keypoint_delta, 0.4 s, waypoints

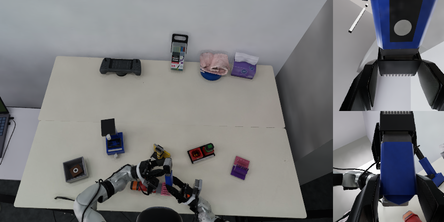R 24 955 208, -75 -47 47, 20 52 83, 40. L 9 894 251, 90 -42 7, 18 52 83, 45. Camera 1099, 1 88 47, 100 -1 0

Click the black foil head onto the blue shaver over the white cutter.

R500500500508521533492479467 L501506496491476463507523538
